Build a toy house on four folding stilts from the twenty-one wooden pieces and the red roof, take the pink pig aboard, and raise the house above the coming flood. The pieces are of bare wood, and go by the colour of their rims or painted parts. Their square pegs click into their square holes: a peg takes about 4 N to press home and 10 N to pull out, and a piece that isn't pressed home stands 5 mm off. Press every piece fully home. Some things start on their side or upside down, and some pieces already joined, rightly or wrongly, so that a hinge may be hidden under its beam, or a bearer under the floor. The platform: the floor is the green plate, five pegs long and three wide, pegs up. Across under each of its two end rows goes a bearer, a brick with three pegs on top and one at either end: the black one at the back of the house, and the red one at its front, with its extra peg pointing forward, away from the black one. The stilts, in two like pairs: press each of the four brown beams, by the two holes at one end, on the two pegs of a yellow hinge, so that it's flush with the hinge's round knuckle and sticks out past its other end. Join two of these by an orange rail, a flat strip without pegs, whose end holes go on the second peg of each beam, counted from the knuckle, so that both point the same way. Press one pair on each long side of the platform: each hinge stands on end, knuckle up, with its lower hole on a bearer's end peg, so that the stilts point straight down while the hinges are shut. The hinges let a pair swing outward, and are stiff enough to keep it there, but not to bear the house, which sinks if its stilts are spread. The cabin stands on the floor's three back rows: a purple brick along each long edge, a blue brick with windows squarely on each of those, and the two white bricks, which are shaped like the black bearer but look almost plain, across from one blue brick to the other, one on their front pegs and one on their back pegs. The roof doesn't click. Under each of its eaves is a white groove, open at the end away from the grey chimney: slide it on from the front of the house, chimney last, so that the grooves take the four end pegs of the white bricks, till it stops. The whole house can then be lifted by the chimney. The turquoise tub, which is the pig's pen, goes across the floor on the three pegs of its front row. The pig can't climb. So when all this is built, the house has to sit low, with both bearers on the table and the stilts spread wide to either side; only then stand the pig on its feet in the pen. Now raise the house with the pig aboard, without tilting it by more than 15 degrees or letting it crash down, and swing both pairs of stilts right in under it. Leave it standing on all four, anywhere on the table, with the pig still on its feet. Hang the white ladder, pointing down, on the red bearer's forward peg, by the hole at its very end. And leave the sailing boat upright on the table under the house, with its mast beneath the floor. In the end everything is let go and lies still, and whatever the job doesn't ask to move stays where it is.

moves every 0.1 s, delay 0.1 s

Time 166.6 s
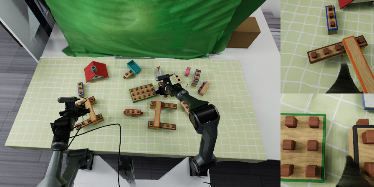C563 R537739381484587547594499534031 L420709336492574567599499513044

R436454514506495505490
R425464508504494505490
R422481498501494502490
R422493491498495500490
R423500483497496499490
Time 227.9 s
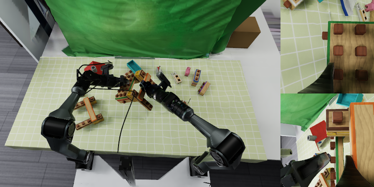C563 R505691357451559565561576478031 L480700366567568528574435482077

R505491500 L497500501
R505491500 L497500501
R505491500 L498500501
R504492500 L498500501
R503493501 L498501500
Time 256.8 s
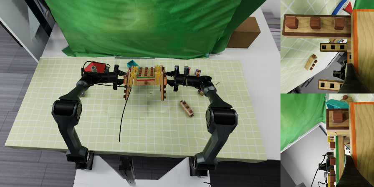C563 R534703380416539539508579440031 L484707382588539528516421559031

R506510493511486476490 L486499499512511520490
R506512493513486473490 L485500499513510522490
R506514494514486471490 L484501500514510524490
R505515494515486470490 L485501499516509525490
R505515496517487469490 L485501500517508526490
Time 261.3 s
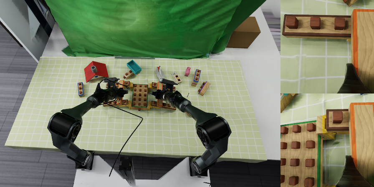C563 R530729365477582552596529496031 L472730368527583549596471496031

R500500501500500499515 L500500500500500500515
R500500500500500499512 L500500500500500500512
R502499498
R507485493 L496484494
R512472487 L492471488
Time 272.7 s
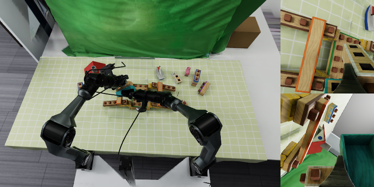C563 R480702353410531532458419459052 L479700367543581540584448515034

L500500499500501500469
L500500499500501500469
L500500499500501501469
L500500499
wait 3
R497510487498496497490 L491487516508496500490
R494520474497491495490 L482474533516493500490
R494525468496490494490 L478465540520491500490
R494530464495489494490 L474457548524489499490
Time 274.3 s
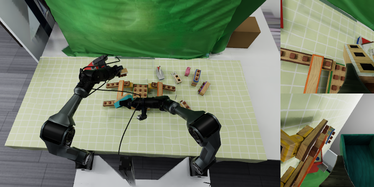C563 R477709340409537517460421454052 L471690381538570561583445511031

R499519484497495496490 L488471517513496500490
R499519484496495496490 L487471516512495500490
R500518485496496496490 L487470515512495498490
R500515489497497497490 L489474512510495498490
R500512493497498497490 L492478508508496498490
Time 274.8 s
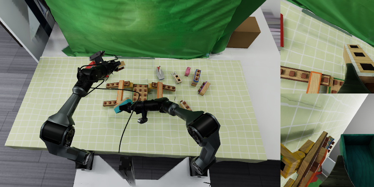C563 R477712335409540511460421453052 L468685386535563569583445508031

R500510496497499498490 L495481505506497498490
R500510497497500498490 L496482504505497497490
R499509498497500498490 L496482504505497497490
R499509498498500498490 L496482504505498497490
R500507498 L497485503504498498490
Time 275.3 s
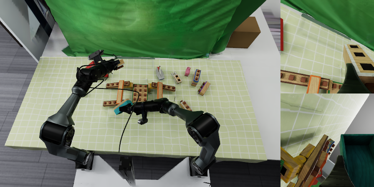C563 R477714334409541509460421454052 L467682387535561572583444507031

R500505499 L498491502503499499490
R501503500 L500497501
R501502501
R501502501
hold
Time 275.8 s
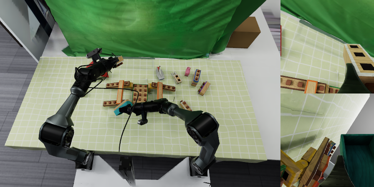C563 R477715333409542508459421454052 L467679388534557574582443506031

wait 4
R497502499489505500490 L485499491501499504490
R495504498479509501490 L471496483502498508490
R492507496465515501490 L453495469504497514490
R490508496456520502490 L442495460505498519490
R489508496450523502490 L439500451504498523490
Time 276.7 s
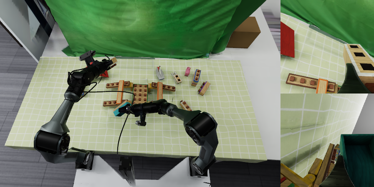C563 R476718332410544507456413480052 L456677382528557578585448507031

R488508496448525502490 L440504447503498525490
R488508496448525502490 L443511442501497525490
R488508496448525502490 L446516440500497526490
R488508496449526502490 L454519443499497524490
R488508496449526501490 L461521447498497523490
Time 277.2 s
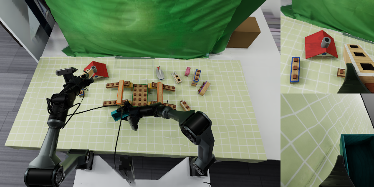C563 R472723329412546506464426556052 L431677360506555583597476509031

R489508496449526501490 L471520458497498518490
R489508496449526501490 L477518466496498515490
R489508497455524502490 L487514480496499510490
R489508498460522502490 L494510489496500505490
R491513500475514502490 L498507495497500503490
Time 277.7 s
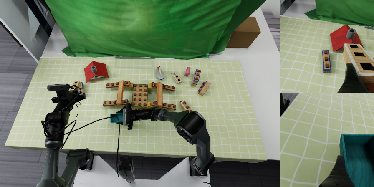C563 R468730326413550504494482598052 L420681346491554584599497513031

R494518502487508502490 L499507497497500501490
R496512503496503502490 L500507498
R496502502500501503490 L500507498
R495494501501499504490 L500506498
R495492501501499504490 L500504499
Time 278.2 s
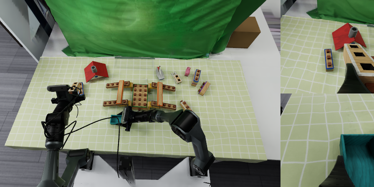C563 R468737326414551505505500600052 L419682346490555583599498513031

R496492500501499503490 L500502500
R496492500501499503490
R496493501501499503490
R497494501
R498495502
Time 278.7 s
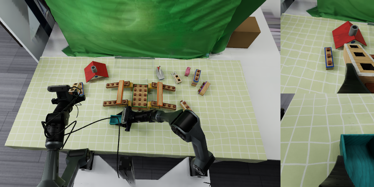C563 R467736325413549504504500600052 L419683345490556582599498513031

R498497502
R499498501
hold
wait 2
R500504500
R500508499
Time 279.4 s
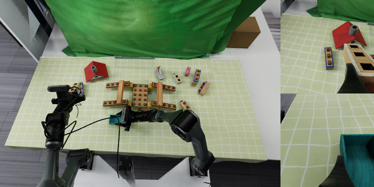C563 R466735326413548504504499600052 L419683345490556582599498513031

R502514499500500499490
R504519498499501497490
R504516498499501497490
R504511497
R504509497
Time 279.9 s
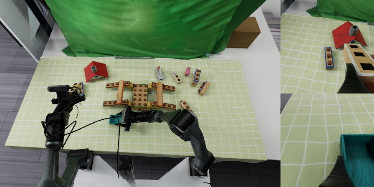C563 R466738327413548505505498600052 L419683345490556582599498513031

R505509497
R505509497499500497490
R505509497499500497490
R504509497
R504508497
R504508497
R504507497
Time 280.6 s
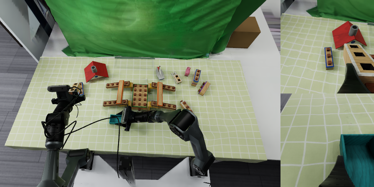C563 R466738327412548506506499600052 L419683345490556582599498513031

R503507498
R503507498
R503506498
R503506498
R502505499
R501504499
R501503499
R501503499
R501502499
R500502499
R501502500
R501502499500499500515
R501502499500499500515
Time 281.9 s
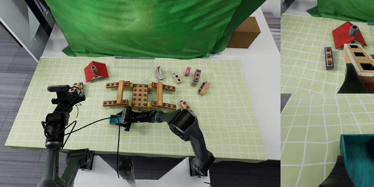C563 R466738327412548506506499600052 L419683345490556582599498513031

R500501499500499500512
R493487504501500505500
R501468507501501507500
R512456507501501507500
R509435513505502511500
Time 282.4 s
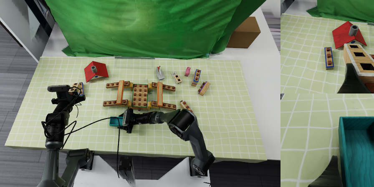C563 R470742325416553504504499600065 L419683345490556582599498513031

R503423520510503513500
R496426539517511511500
R494434556522518506500
R501451574523527495505
R509463581521533487505
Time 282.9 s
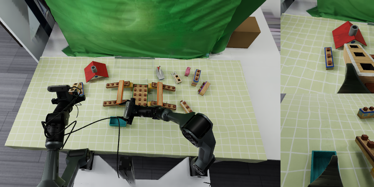C563 R471719337414545523516479597066 L419683345490556582599498513031

R515479559510529479505
R518489534500524475500
R513491514495514483500
R501491483487500487500
R494488477487495494500
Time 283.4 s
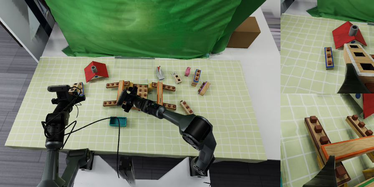C563 R477717354444565551534461586072 L419683345490556582599498513031

R486487458480488493500
R482487441477482495505
R480489428475477496505
R491507440478482496505
R501521457483489495500
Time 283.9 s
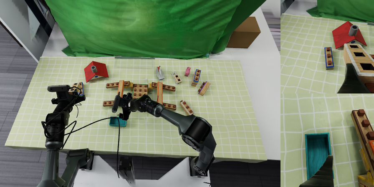C563 R473718334447583517511487599076 L419683345490556582599498513031

R501527478490496496500
R499529491494500497500
R497517498
R496505501
R495496503500502503500
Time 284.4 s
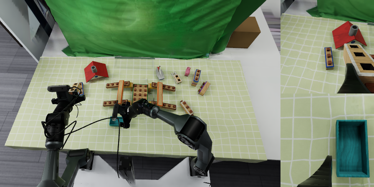C563 R474729325452588502503500600078 L419683345490556582599498513031

R495494504501502504500
R495494504501502504500
R495494504501502503500
R496495503500502503500
R498496502
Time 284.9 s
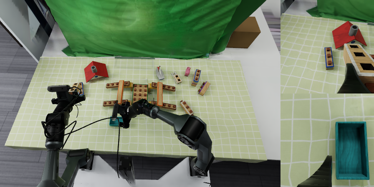C563 R473728325451587502504499600078 L419683345490556582599498513031

R498496502
R499497501
R500498500
hold
hold
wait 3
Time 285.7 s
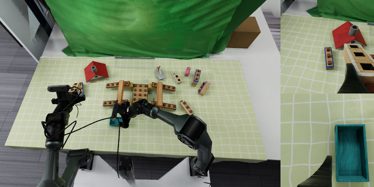C563 R472728325450586502504500600078 L419683345490556582599498513031

hold
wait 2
R497509498
R493518496
R491525497
R491531497
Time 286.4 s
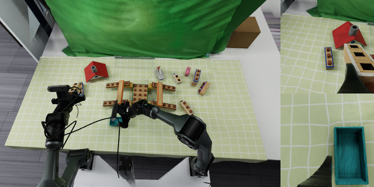C563 R471729325448585504505499600078 L419683345490556582599498513031

R492530498
R493527499
R495522499
R496517500
R497512500500500499492
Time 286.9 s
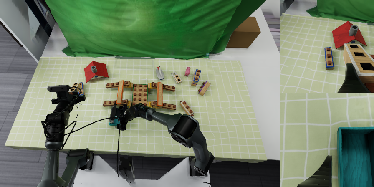C563 R468738325449586503505499600078 L419683345490556582599498513031

R498508500500500499492
R499506499
R500506499
R500506500
R500506500
R500505500499500499460
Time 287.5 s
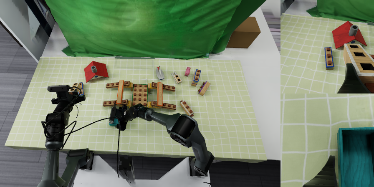C563 R468739325449586504505499600071 L419683345490556582599498513031

R500503500500500499460
R500501500500500500460
R500500500500500500460
R500500500500500500460
R499500500500500500460
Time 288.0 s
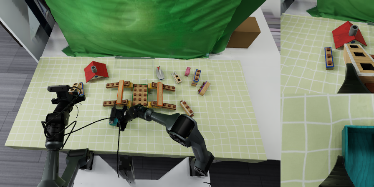C563 R468740325449586503505499600052 L419683345490556582599498513031

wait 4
R500482502
R500464503
R497443516504500505490
R494425528508501510490
R501421541510501512490
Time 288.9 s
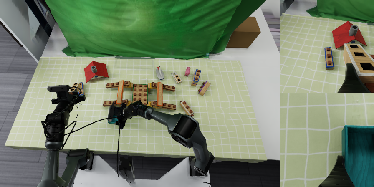C563 R466731327448585504504497600052 L419683345490556582599498513031

R512423549511501511490
R532440554509500506490
R547455555507500502490
R560483544501499496490
R567504532496499493490
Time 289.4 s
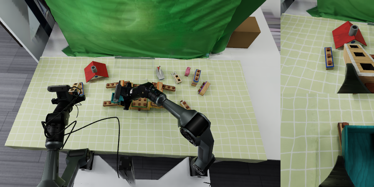C563 R476708348441579516507485599052 L419683345490556582599498513031

R560524510490498491490
R551537494486498491490
R535537489488498493490
R523533491492499496490
R512521494495499499490
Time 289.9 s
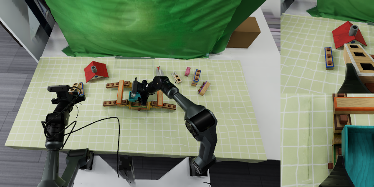C563 R497718353450587506504496600052 L419683345490556582599498513031

R507510497
R503502499
hold
hold
R502500499
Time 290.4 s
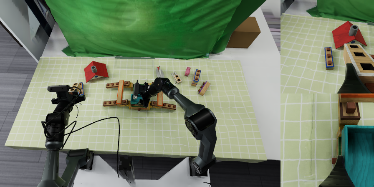C563 R499722352451587503503499600052 L419683345490556582599498513031

hold
hold
R500498500
R500498500
R500498500
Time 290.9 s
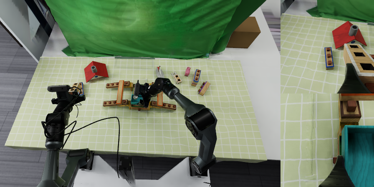C563 R499723351451587502504500600052 L419683345490556582599498513031

R500498500
R500498500
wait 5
R500499496
R499499491
R499499490
R498499490500500501490
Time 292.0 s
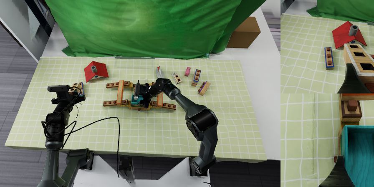C563 R500722351451587503504499600052 L419683345490556582599498513031

R498500492
R498502494
R498503496
R497503497
R497502497
